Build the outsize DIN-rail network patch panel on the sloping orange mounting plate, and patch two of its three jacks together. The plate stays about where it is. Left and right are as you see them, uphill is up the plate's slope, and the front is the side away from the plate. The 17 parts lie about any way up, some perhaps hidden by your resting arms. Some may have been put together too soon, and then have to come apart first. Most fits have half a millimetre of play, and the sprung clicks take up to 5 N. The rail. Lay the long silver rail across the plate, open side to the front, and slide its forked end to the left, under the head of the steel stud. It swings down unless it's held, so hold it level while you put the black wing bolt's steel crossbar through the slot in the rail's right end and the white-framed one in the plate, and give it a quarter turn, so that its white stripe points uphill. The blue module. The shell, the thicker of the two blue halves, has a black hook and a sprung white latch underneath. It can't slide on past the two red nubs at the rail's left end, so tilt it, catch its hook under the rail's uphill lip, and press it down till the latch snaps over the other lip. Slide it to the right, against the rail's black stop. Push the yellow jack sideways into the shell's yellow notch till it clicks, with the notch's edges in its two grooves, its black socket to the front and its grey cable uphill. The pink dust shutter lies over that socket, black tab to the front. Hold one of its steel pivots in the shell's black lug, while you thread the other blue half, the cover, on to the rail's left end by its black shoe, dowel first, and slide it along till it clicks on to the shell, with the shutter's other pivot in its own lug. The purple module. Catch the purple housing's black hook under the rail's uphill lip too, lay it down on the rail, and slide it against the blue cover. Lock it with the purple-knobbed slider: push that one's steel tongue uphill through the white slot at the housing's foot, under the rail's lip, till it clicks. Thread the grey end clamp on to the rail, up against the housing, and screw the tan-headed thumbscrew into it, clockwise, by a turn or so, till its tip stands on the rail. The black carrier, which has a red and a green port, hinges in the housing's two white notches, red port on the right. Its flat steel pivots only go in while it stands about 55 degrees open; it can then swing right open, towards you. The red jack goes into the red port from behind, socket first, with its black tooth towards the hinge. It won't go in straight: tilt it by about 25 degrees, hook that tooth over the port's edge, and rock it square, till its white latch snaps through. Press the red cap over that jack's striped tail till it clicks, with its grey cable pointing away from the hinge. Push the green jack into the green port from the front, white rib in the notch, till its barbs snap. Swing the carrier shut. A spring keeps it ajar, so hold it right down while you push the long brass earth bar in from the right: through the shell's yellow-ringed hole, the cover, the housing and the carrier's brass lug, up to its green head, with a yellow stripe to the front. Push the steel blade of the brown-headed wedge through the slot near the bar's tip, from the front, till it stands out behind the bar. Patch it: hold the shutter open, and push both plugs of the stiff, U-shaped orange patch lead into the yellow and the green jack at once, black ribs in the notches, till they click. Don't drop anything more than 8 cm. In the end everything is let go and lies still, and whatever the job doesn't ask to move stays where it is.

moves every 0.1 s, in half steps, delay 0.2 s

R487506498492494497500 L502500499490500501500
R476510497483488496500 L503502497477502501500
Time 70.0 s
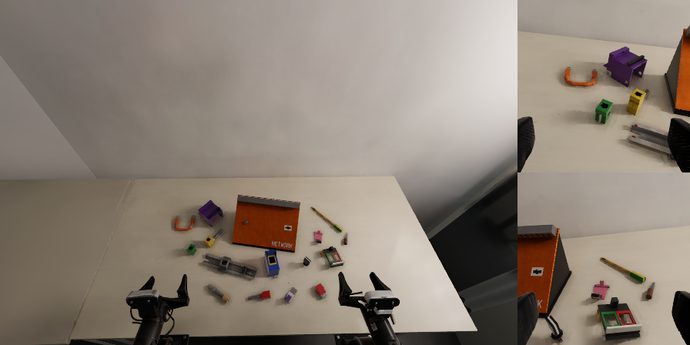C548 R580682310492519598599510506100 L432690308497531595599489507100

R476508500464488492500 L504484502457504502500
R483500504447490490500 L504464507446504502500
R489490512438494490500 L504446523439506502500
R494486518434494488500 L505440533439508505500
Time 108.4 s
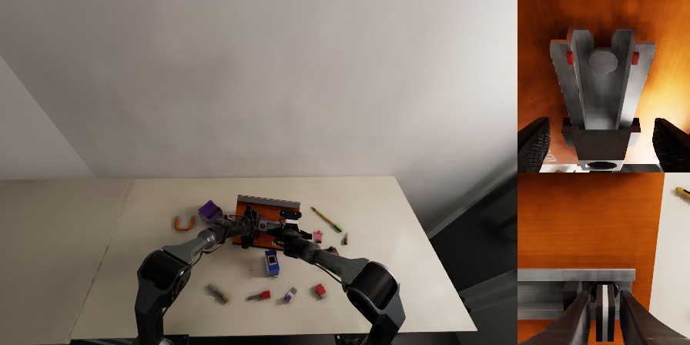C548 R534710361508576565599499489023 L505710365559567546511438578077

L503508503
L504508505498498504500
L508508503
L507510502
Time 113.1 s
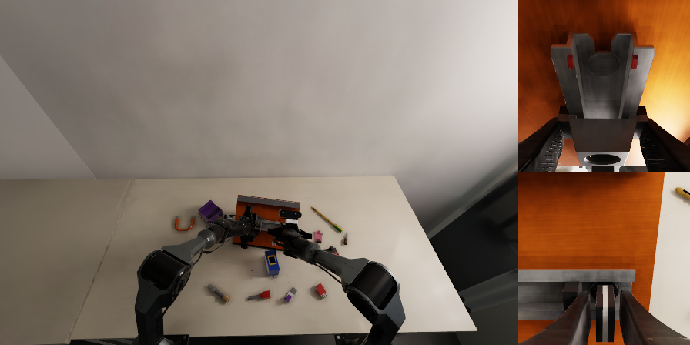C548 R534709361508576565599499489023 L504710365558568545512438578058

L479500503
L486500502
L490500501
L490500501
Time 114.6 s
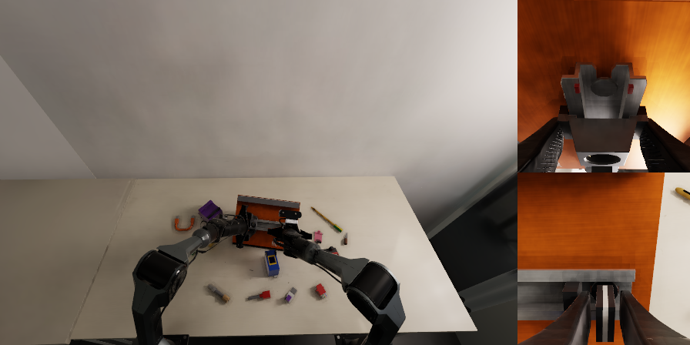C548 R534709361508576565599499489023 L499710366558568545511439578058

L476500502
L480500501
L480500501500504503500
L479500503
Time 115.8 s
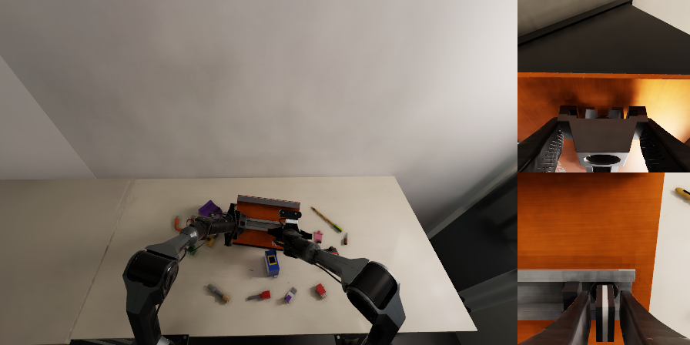C548 R534709361508576565599499489023 L488710367558568545511439579058

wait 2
R498492491 L494500500
R498484483 L490498501
R500466469497498497500 L481498503
R500456457496496493500 L473500502
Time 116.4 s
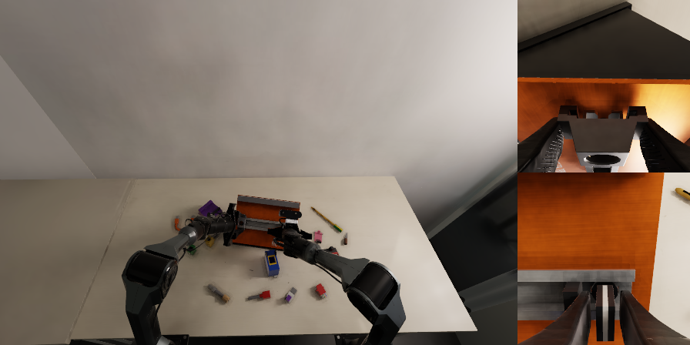C548 R534709361508576565599499489023 L487710368558568545511439579058

R513458457486484478515 L466496500498502501500
R530464464477476464515 L461492497
R534474469465460456522 L462488477493500498500
R531480468459450456515 L472480455488500495500
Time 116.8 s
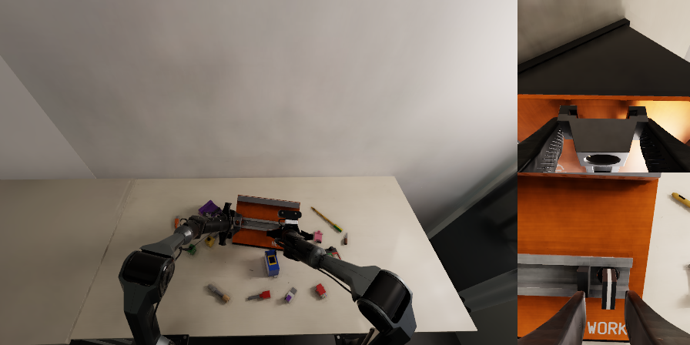C548 R533701356507577563600495494034 L482710368557569544512439579058

R523498462454438458521 L486502417465492490500
R513512457450430464515 L496528385443484489500
R502522453450420469522 L497554358423474490500
R495526451451414476515 L495566346411468492500
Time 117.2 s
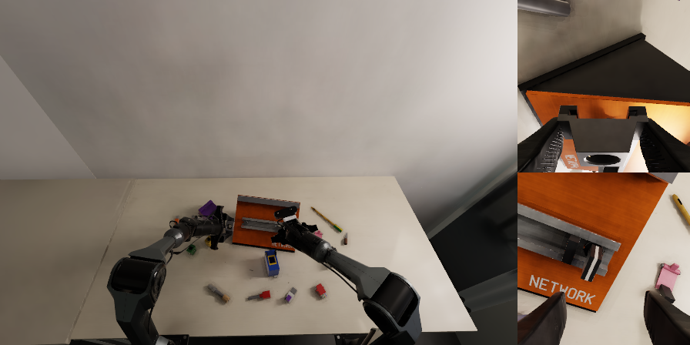C548 R536698352510585551595477520059 L476709363557571541510444583058

R485528452453408485521 L491564360419466498500
R480526452454404492515 L488560376429468503500
R471522454459400501511 L495546420456480504500
R467516455464398507500 L502534456476490502500
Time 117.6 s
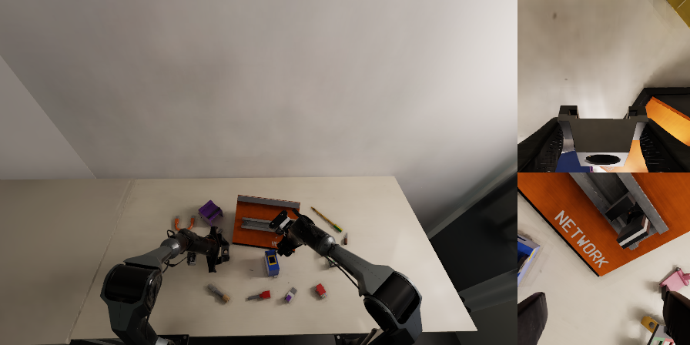C548 R536700343502596528567478571090 L472721337553583514490490599058

R461510457472398516500 L507518481490498501500
R455504460476398524500 L509510489494500500500
R457512466484414524500 L509508495
R459520474488428523500 L509506495
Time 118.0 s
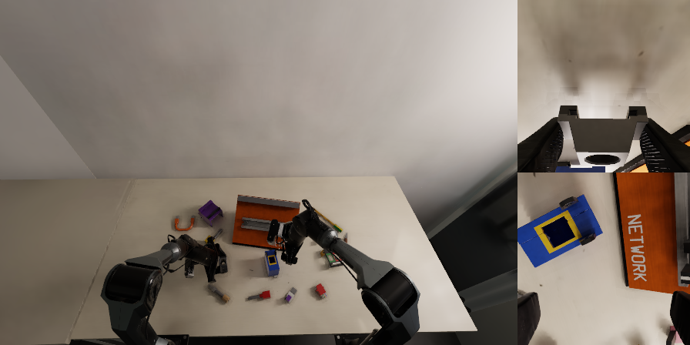C548 R530701337487599508518495598098 L471725330551586506484503599058

R472530479492456515500 L509506495
R481536484492476507500 L509506495
R492530491494492502500 L507504496
R496524493 L504502499
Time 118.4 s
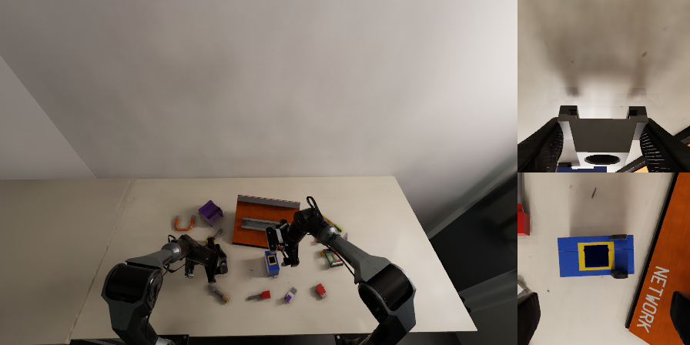C548 R524702334474597496481499598098 L471725330551586505484503599058

R498518494
R499516496
R499516496
R500516494
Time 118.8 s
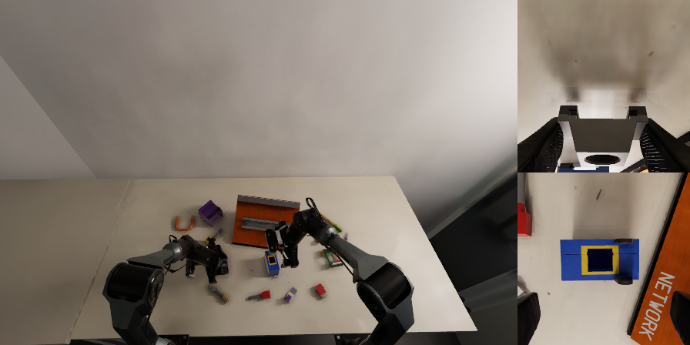C548 R524704333474596495480500598098 L472726329551586505484504599058

R500514494
R500508497
hold
hold
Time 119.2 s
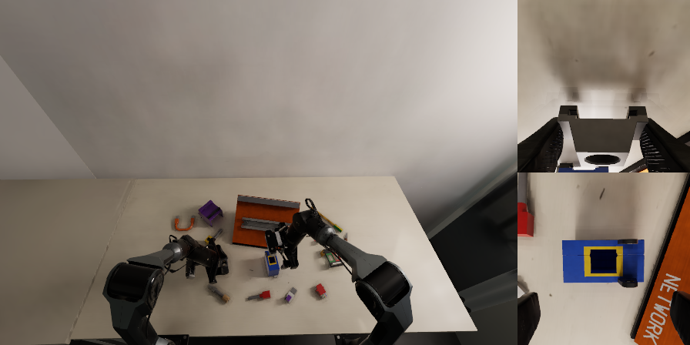C548 R524705333474596493480501598098 L472726329551586505484504599058

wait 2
L500504500
L500510500500498500500
L500514500
L500516500500498503500
L499512498
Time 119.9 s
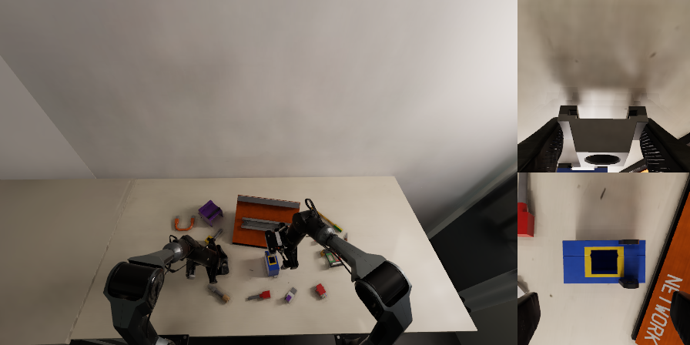C548 R524706333474596493480502598098 L472726329552585505483505598058

L499506498
L497504497501502502517
L497502497501502502517
L497502497501502502510
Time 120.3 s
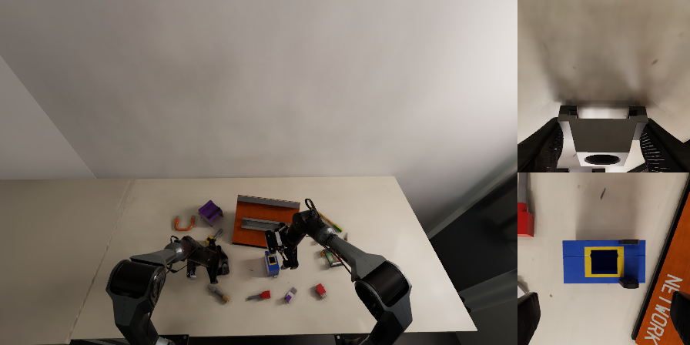C548 R524706333474596493480502598098 L472728330551586505482505598058

L497502497
hold
hold
hold
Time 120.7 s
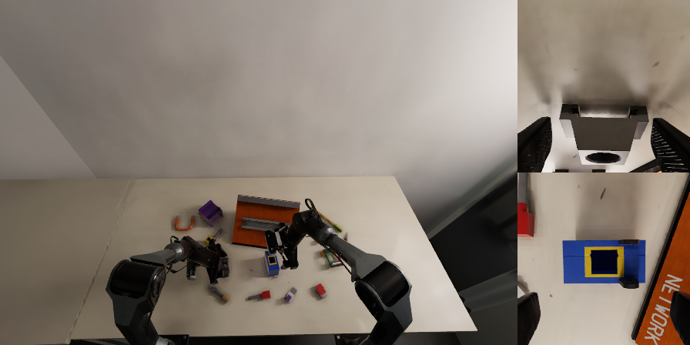C548 R524706333474596493480502598098 L472728329551586505481505598075

hold
hold
hold
R499504498 L496490501
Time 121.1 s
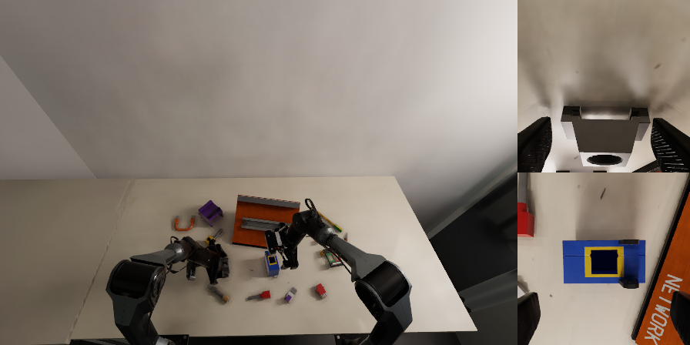C548 R524706333474596493480502598098 L472728329551586505482505598075

R497510500 L492480499
R494520500 L482458497
R495528497 L476440494
R493534495 L499432498500500494505
R492536494 L524432506502500490505
R489536494 L579440512504498483515
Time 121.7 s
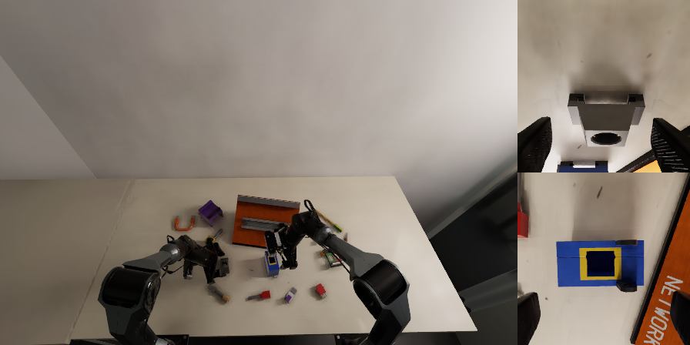C548 R523708333474596493480501598098 L470723328550586506483504598076

R489536494 L621446512506498479513
R490536495 L650450503503496473513
R490536495 L659452501503492473507
R493530495 L636470499502492477500
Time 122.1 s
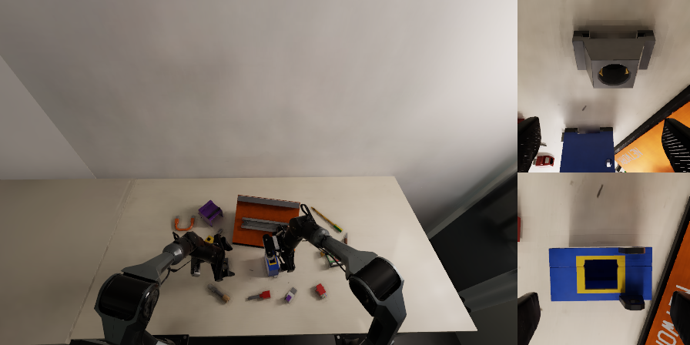C548 R522714333474596493480502598098 L482715329556582506485503599093

R495522494 L615490499498492483500
R498514494 L575506504498494489500
R498508494 L546512511499494493500
R499504496 L523506512
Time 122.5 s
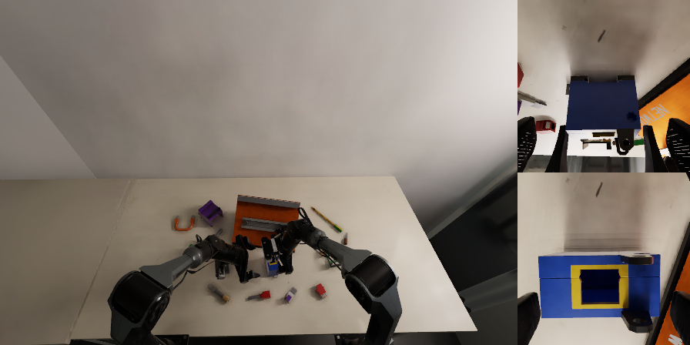C548 R521718333474596493480501598098 L503711327565576508483504598097

R499504496 L513500512
R500502494 L509496511
R500502494 L506496510
R499502496 L505496509
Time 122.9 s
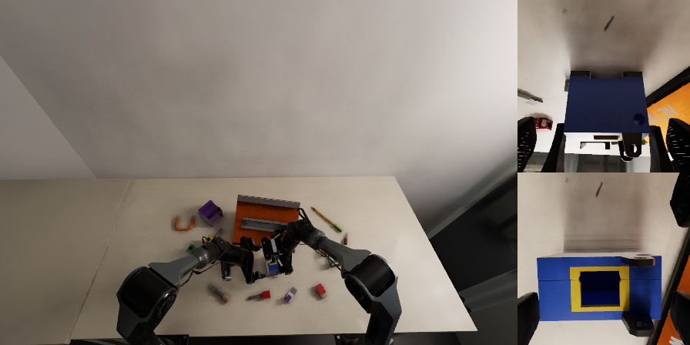C548 R521719332474596493480501598098 L507713327566575509481505598097

L505496509
L504496507
L502498506
hold
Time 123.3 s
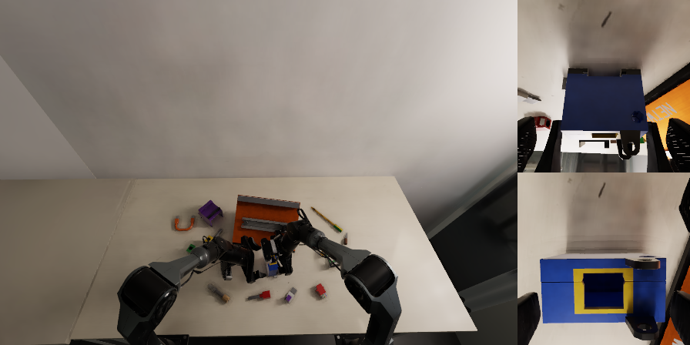C548 R521719332474596493480502598098 L507713328566574510481504598097

hold
hold
hold
R500500500500500500460 L506506500
R500500497500500500460 L511514501
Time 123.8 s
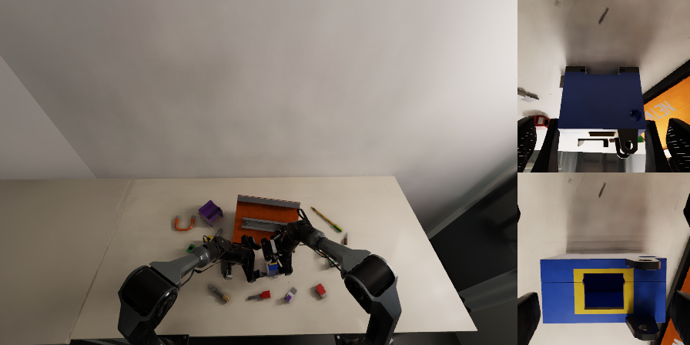C548 R521719332474596493480502598098 L508713329566574510481504598097

R500500497500500500460 L515518503
R499500498500500500460 L520520502
R499500498500500500460 L518520503
R499500498500500500460 L517516501
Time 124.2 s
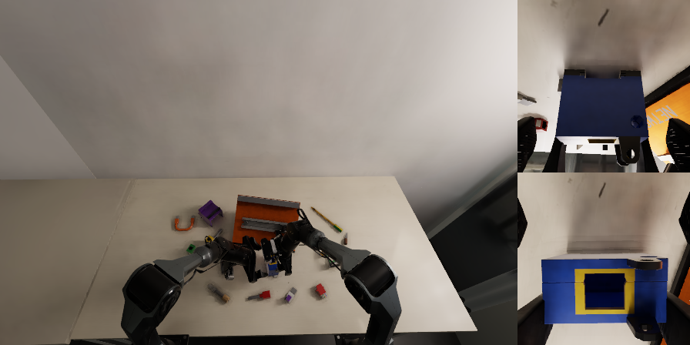C548 R521719332474596493480502598076 L509715329566574510480505598097

L514514501
L514512501
L514512501
L514512501
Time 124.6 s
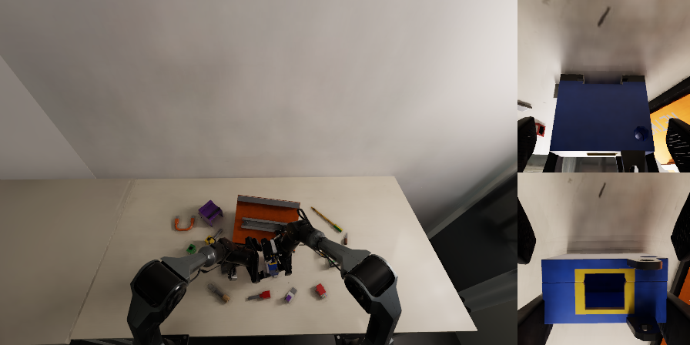C548 R521719332474596493480502598076 L511717329566574510480505598097

L511508501
L507504499
hold
hold
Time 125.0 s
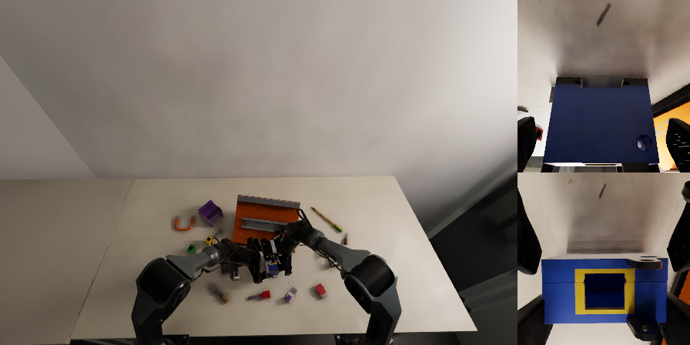C548 R520719332474596493480502598076 L513719330566574510480505598097

hold
L502500499500502500460
L502500499500502500460
L502500499500502500460
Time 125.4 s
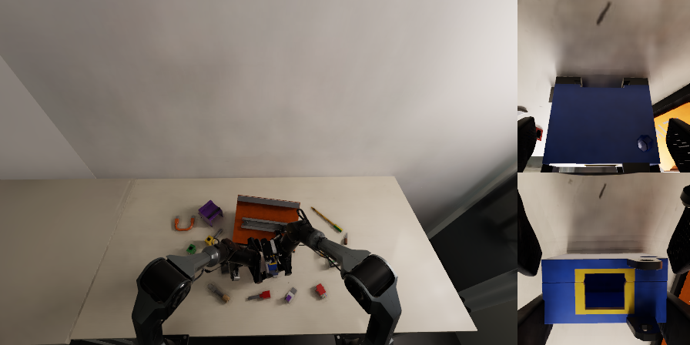C548 R520719332474596493480502598076 L514720330566574510480505598097

L499500498500502500460
L499500498500502500460
L500500497500502500460
L500500500
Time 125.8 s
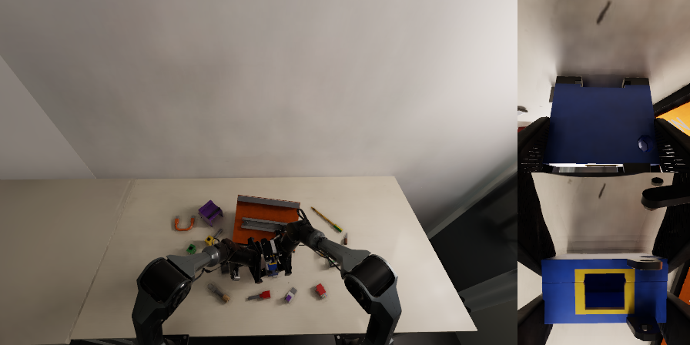C548 R520719332474596493480502598076 L514720330566574510480504598076

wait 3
R507500502
R511500504
R517500504
R517500504
R520500504
R522500507
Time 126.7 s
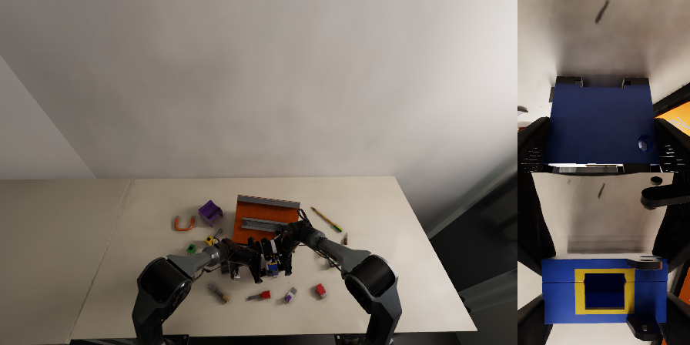C548 R521719332473596493481501598076 L514720330566574510481504598076

R525500508
R526500509
R523500509
R519500507
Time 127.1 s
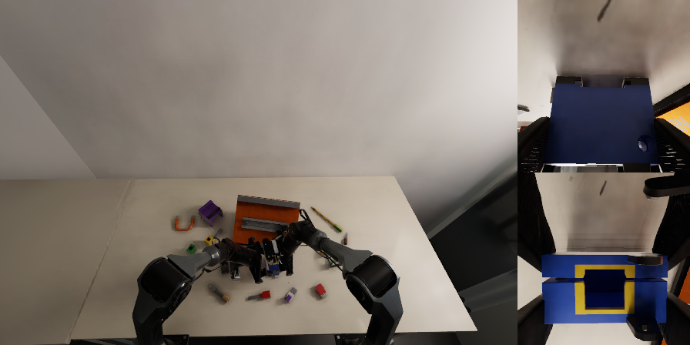C548 R522719332473596493480501598076 L514719330567574509482505598076

R516500507
R515500508
R514500507
R514500507
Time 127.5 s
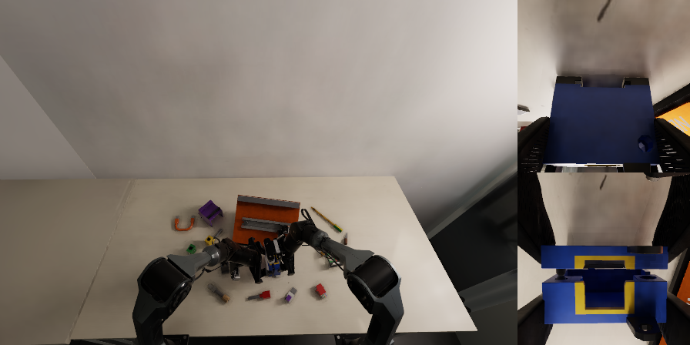C548 R523719332473596493480501598076 L514719330567574509482505598076

R512500505
R508500503
R504500502
hold
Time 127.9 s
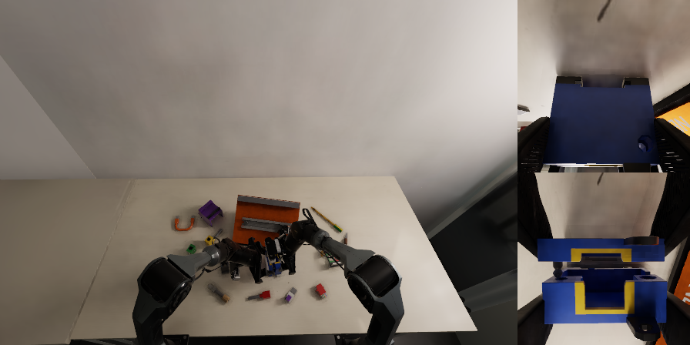C548 R524719333473596493480501598076 L514719330567574509482505598076

hold
hold
L499500498500498500519
L499500498500498500519
L499500498500498500516
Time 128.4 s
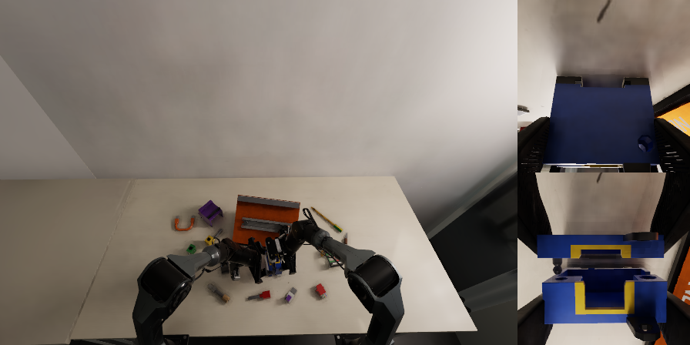C548 R524719333473596493480501598076 L514720330566574509482505598076

hold
L501496502
L501496502
hold
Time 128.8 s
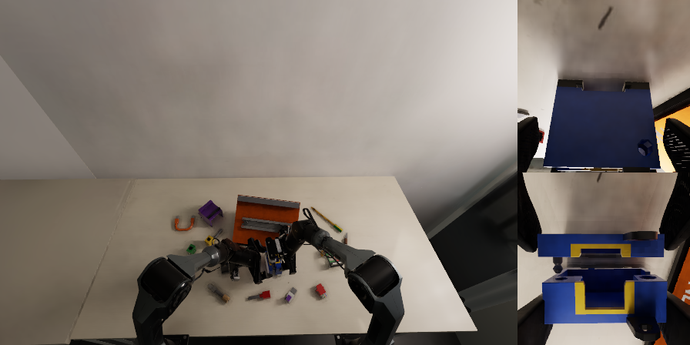C548 R524719333473596493480501598076 L513720330566575509481505598093

hold
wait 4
R506496500 L496494498
R510494502 L489486496
R518478503 L472470495502502499500
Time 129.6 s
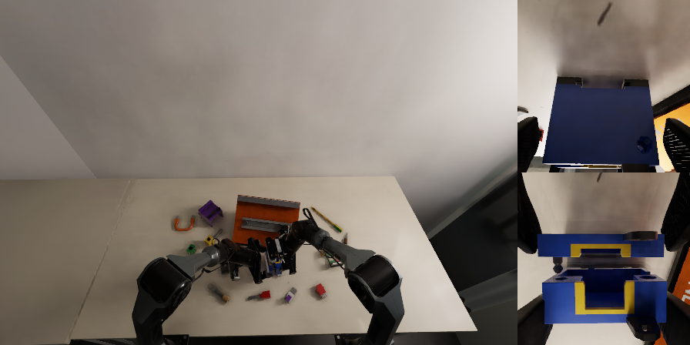C548 R524719333473596493480501598076 L514720330566574510481505598093

R525464505 L458458494
R520436493503502500490 L436448505510512497495
R510414481 L423442511519522494495
R498396501520514499490 L406436523538532489488
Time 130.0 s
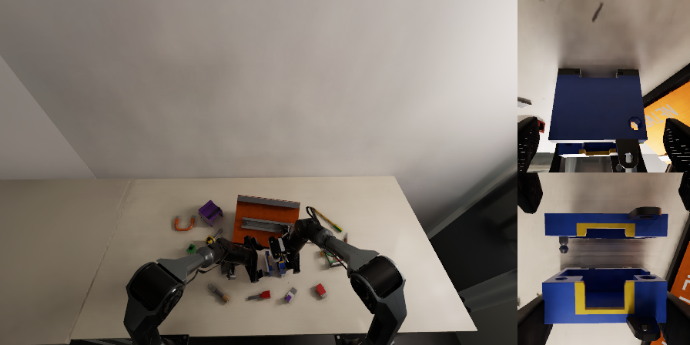C548 R528717333475597492479503598076 L509714330567573512481502598092

R489390528534526497490 L397430528552538487490
R479382574554538501490 L393424529568540487486
R473378607565546505490 L393416526575540486491
R465400619563542512490 L398414519580536489495
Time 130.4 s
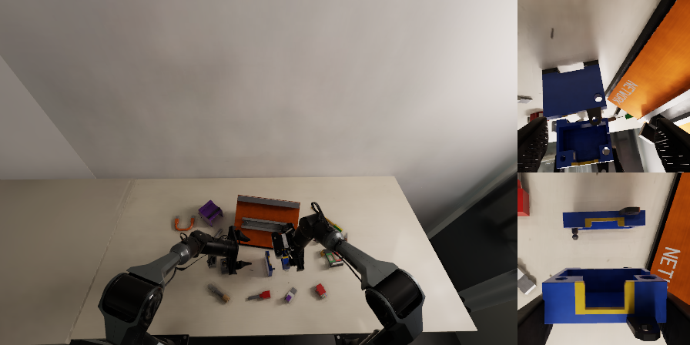C548 R530702333478598504486493599076 L493704335573567517494481598078

R457424619558536519490 L403412512584532491500
R464482597538522517490 L427430504569524494500
R473530579523512515490 L449446499551518495500
R480544554511506509490 L476470497529510497500
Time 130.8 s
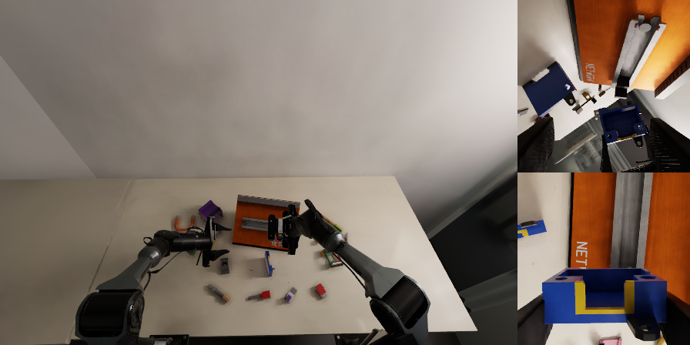C548 R527690350481591537506463593076 L475691340580552530508441581071

R492538536507504508490 L492484494513506497500
R493516522505502506490 L500492494505504496500
R490500516505502509490 L503492495
R489494512507502508490 L503494495
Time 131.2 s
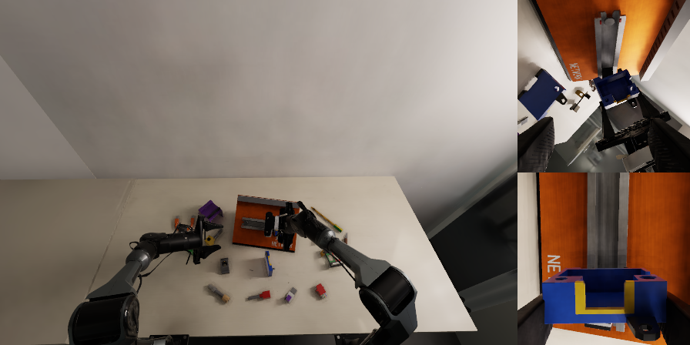C548 R525697357481589542508459591076 L470686340581547535512429569071

R488492510505502506490 L503494495
R489492509504502507490 L503494497
R488492508504502507490 L502496499
R488492508504502507490
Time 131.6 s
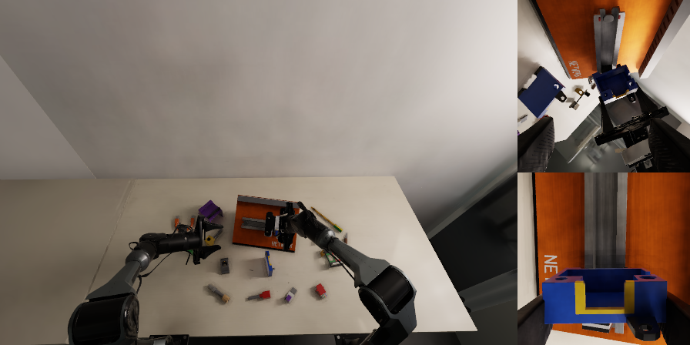C548 R526698358481588543509458591076 L471686340582546534511428569071

R492494507502502506490
R494496502
R496498501
hold
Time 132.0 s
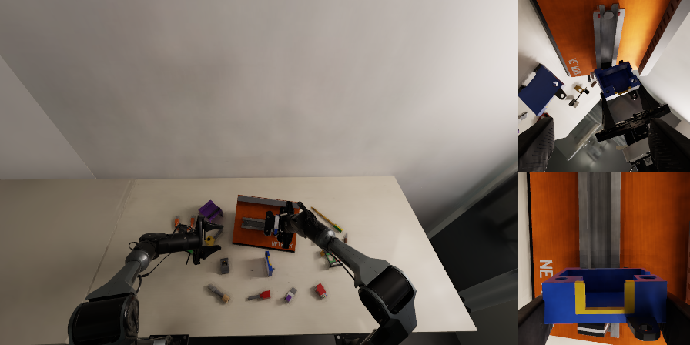C548 R525697359479587544510457590076 L471685340583545534511428569071

hold
hold
hold
hold
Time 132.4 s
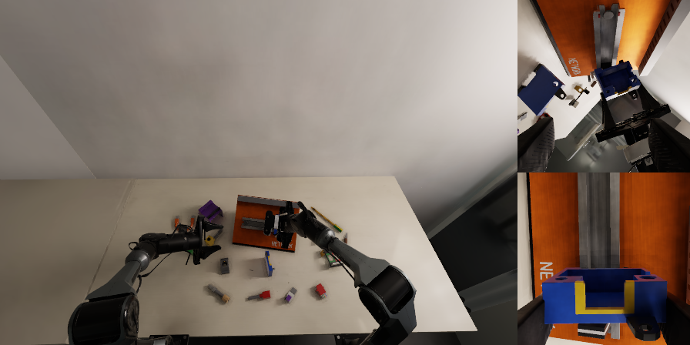C548 R524697359479587544511457590076 L471685340583545534511428569071

hold
R503506503
R505512506
R507516508
R509518508502498499490
R508516503
R507514499
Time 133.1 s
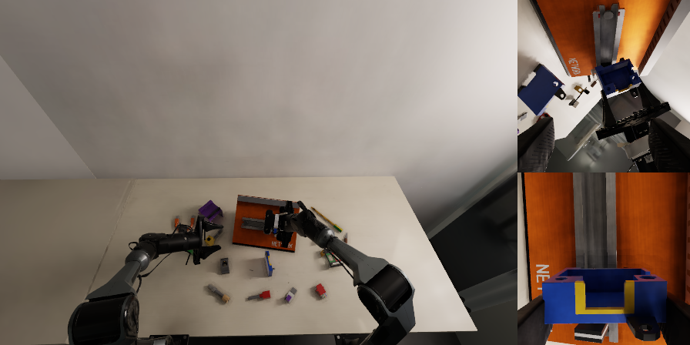C548 R524697360478587545512457589076 L471685340583545534511428569071

R506512498
R506512498
R506512498
R503512492
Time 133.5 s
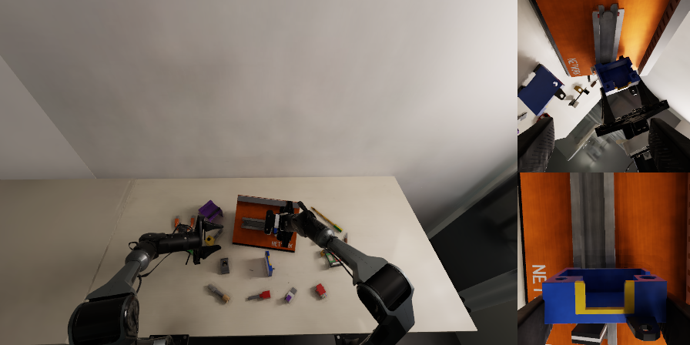C548 R525699361478586545512456589076 L471685340583545534511428569071

R501512486
R501512483
R501510483
R501510483
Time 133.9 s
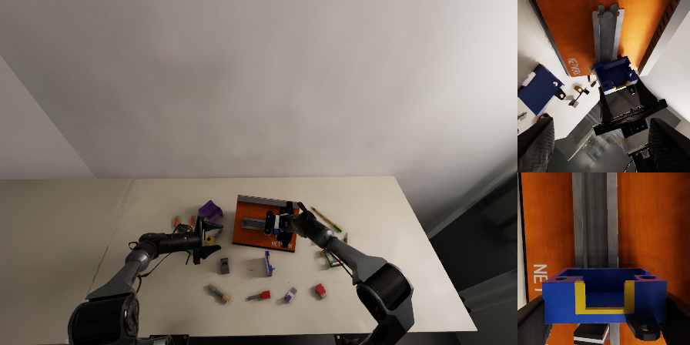C548 R525700360478587545512457589076 L471685340583545534511428569071

R504508486
R506508489
R508506491499496496490
R508506491499496496490
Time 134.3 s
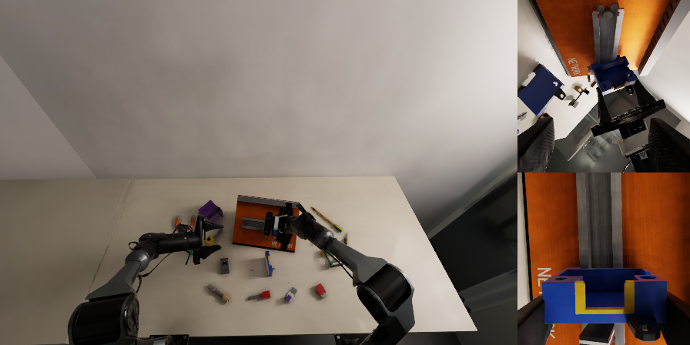C548 R524700360477586545513457589076 L471685340583545534511428569071

R506506489499496496490
R505506490
R505504493
R505504496
